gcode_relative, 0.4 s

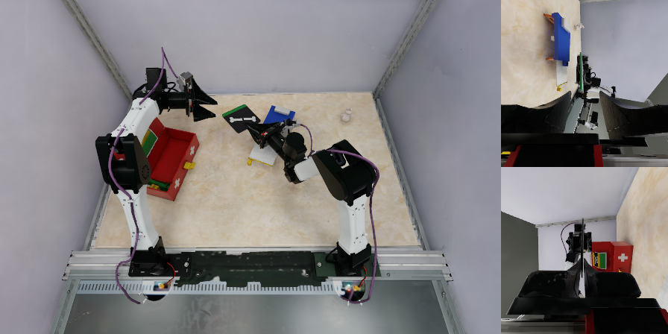R 441 5 178, 76 63 13, -4 24 -97, 4. L 484 133 219, 23 -94 -24, 1 -25 97, 59. Camera -107 -19 862, 48 3 -88, 0 -100 -3

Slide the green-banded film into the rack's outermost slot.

T1 G91 G1 X0.0 Y0.0 Z0.0 A0.0 B0.0 C0.0 S0.0
T2 G91 G1 X-2.2 Y-34.4 Z-16.4 A0.2 B0.2 C0.1 S59.7
